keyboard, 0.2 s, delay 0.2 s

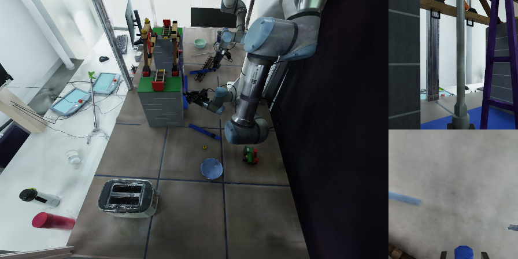R 200 976 1378, -25 97 -5, 20 0 -98, 42. L -58 903 961, -84 0 55, 55 0 84, 20. Camera 1019, 1 82 57, 100 -1 0

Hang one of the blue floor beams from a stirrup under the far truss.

R> f1 x40 L> x19
